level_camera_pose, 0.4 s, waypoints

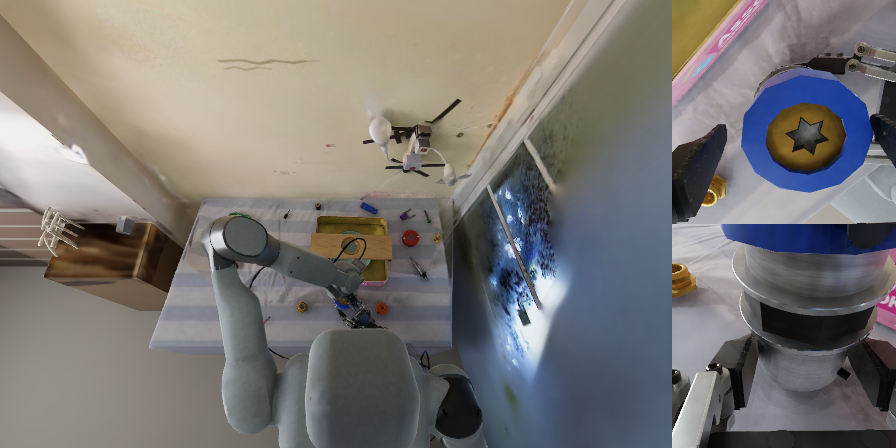R 8 1275 268, -64 35 68, 73 -1 69, 56. L 11 1198 268, -1 100 1, 74 1 -67, 87. Camera 1293, -1 90 43, 100 1 0
R502819317436535568573499569056 L503800317499600501574501433087

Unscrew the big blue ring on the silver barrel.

R502819317435534568572499569042 L503800316499600500573500432088
